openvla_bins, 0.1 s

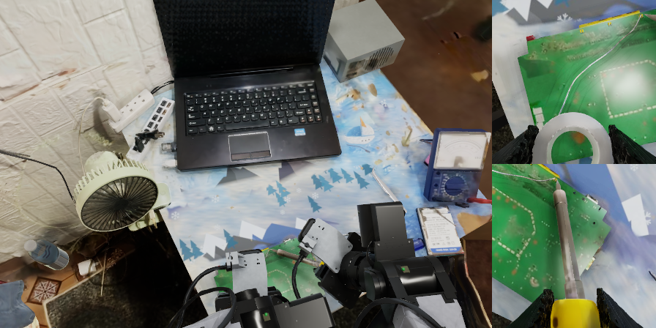R 137 178 727, -32 16 93, 57 -75 32, 30. L 0 236 714, -8 7 99, 99 -10 9, 47. Camera 815, 0 -43 -90

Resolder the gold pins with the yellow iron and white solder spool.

130 124 125 127 126 128 0 125 124 124 129 128 128 5
